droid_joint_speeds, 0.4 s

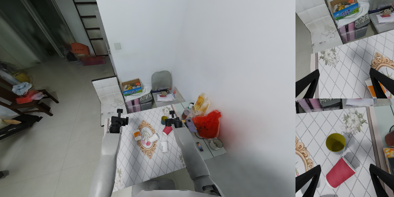R joints -3 -1 7 78 0 -42 -1, 615 -161 201, 62 4 -78, 11 -99 4, 89. L joints -7 8 1 -97 0 41 1, 587 296 305, 76 8 -64, -1 -99 -13, 89. Torso joints -30. Base. Camera 160 61 1046, 66 0 -75, 0 -100 0

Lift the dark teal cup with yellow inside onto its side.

[-0.14, 0.03, 0.05, -0.30, -0.04, 0.06, -0.01, 0.00, 0.00, 0.00, 0.00, 0.00, 0.00, 0.00, 0.00, 0.01, 0.000, 0.001, 0.000, 0.000]
